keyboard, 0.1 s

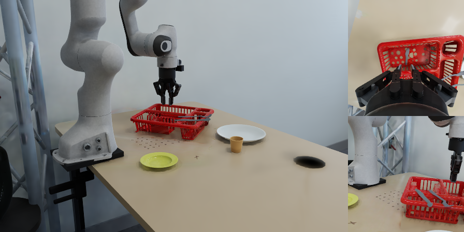R -32 374 1470, -1 100 0, 89 1 -46, 28. Camera 480, 0 29 96, 100 0 0

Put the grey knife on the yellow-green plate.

> f10
